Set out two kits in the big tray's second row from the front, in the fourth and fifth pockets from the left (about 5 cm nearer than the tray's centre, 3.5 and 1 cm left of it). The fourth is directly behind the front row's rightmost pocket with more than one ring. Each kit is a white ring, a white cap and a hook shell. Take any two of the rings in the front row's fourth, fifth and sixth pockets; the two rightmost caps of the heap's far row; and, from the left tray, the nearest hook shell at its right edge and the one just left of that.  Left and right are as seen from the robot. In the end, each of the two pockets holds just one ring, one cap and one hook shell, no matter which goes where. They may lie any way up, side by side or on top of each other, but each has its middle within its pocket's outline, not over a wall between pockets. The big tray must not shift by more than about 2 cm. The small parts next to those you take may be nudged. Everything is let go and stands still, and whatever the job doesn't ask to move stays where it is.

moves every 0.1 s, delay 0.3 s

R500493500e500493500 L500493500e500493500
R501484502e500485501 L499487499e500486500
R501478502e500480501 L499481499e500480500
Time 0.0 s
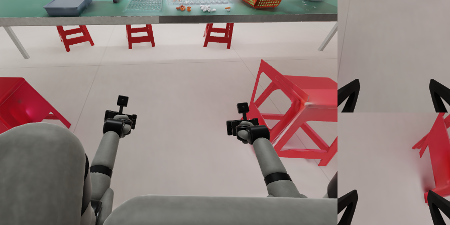C547 R588661376515568572598481498089e575605260 L446656381486564575597523500089e456604263

R501476502e500478501 L500479499e500478500
R501476502e500477501 L500479499e500478500
R501476502e500477501 L500479499e500478500
R501475502e500477501 L500479499e500478500
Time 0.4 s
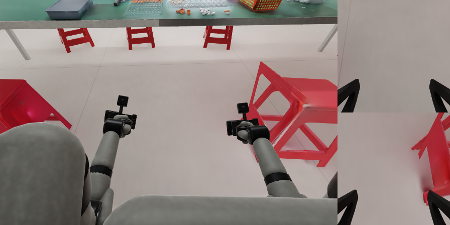C547 R588659378516568572598481496089e572604263 L445654386487564576597523498089e454603268

R501476501e501478501 L500479499e500478500
R501476502e501478501 L500479499e500478500
R501476502e500477501 L500479499e500478500
R501476502e500477501 L500479499e500478500
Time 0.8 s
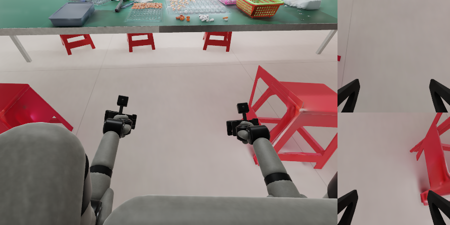C547 R589659381515568572598481498089e575603265 L446654386485564575597523500089e457603268

R501475502e500477501 L499479499e500478500
R501476502e500478501 L499479499e500478500
R501476502e500478501 L500479499e500478500
R501476501e500477501 L500479499e500478500
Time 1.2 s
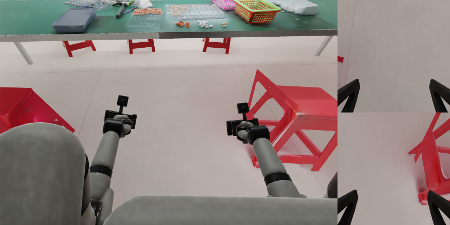C547 R585657380515568572598481497089e570602265 L443652387486564576597523499089e452601269

R501476501e500477501 L500479499e500478500
R501476502e500477501 L500479499e500478500
R501476502e500478501 L500480499e500478500
R501476502e500478501 L500480499e500478500
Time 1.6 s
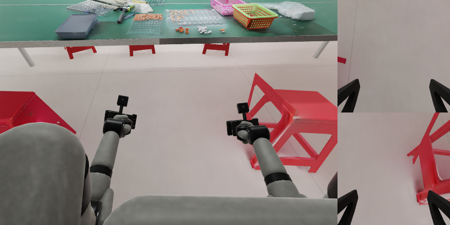C547 R588658378515568572598481497089e574603263 L446653385486564576597523499089e456602266

R501476502e501477501 L500479499e500478500
R501476502e501477501 L500479499e500478500
R501476501e500477501 L499479499e500478500
R501476501e500478500 L499479499e500478500
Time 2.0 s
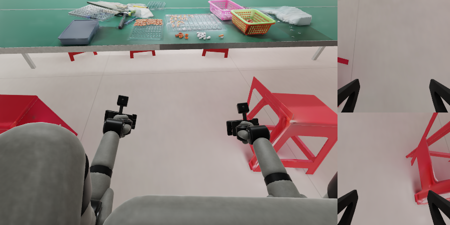C547 R589660380515568572598481498089e575604264 L446654385486564576597523499089e457604267

R501476502e500477501 L500479499e500478500
R501476502e500477501 L500479499e500478500
R501475502e500477501 L500479499e500478500
R501476502e500477501 L500479499e500478500
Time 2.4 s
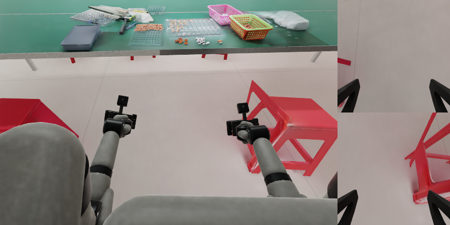C547 R589659381515568572598481497089e575603265 L447653387486564576597523499089e457602269

R501476502e500478501 L500479499e500478500
R501476502e500478501 L500479499e500478500
R501476502e500478501 L500479500e500478500
R501476502e501477501 L500479500e500478500
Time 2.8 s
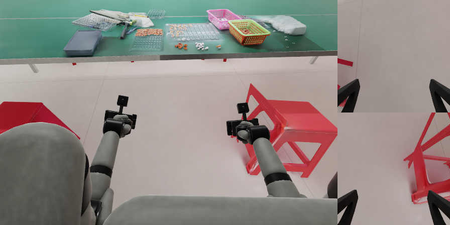C547 R587660379515568572598481497089e572604263 L444654386486564576597523499089e454603268

R501476501e501477501 L500479499e500478500
R501475501e500477501 L500478499e500478500
R501476502e500477501 L500479499e500478500
R501475502e500477501 L500479499e500478500
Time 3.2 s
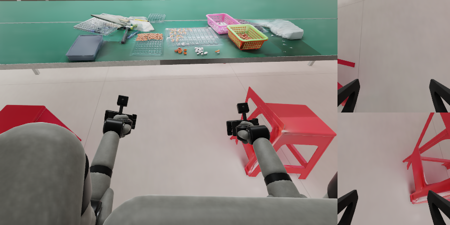C547 R590663380515568572598481497089e576607264 L448657387486564576597523499089e458606268

R501476502e500477501 L500479499e500478500
R501476502e500477501 L500479499e500478500
R501476502e500478501 L500479499e500478500
R501476502e500478501 L500479500e500478500
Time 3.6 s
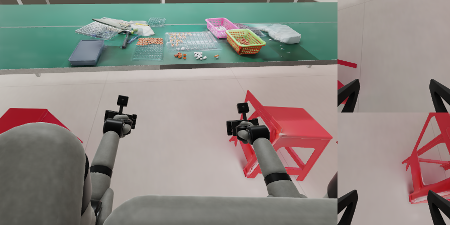C548 R588660381514568572598481498089e575604265 L445654385485564575597523500089e456603267

R501476502e500477501 L500479500e500478500
R501476502e500477501 L499479499e500478500
R502476502e500477501 L500478500e500478500
R501476501e500477501 L500478500e500478500
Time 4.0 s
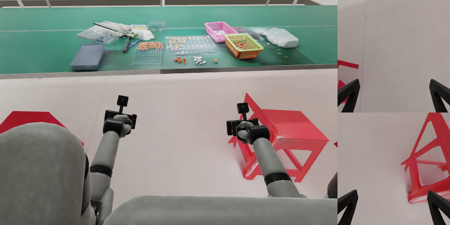C547 R588656378514568572598481498089e575601263 L445651383485564575597523500089e457600265

R501476501e500477500 L500478499e500478500
R501476502e500477501 L500478500e500478500
R501478502e500479501 L500481500e500480500
R501485502e500486501 L500488500e500487500
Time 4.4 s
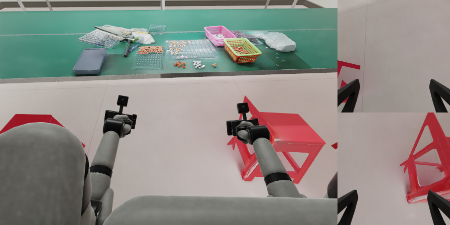C547 R587657379515568572598481498089e573602263 L445652385486564576597523499089e455601266

R501491502e500493501 L500494499e500493500
R501495502e501497501 L500498499e500497500
R501498501e501498500 Le500499500
R501498501e500499500 Le500499500
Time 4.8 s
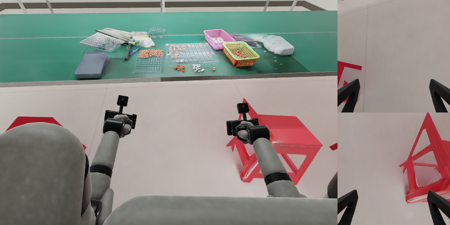C547 R587660379514568572598481498089e573605263 L444654384485564576597523500089e455604266

R501498501
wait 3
R501498500
hold
hold
R497495499499498500500 L499496499
R494492497499496499500 L497494498
R487483493497490498500 L494486495500500499500
R479479489494485497500 L490482492500500498500
R473472484492480496500 L485475489500500497500
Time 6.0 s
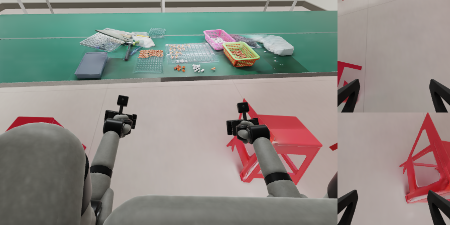C547 R587657381515568572598481498089e574602265 L445652387486564576597523499089e454602268

R470466482491476495500 L484473487499500496500
R465458480490472494500 L481467485499500496500
R464451480490470493500 L481464483500500496500
R461446478490468493500 L479461482500501496500
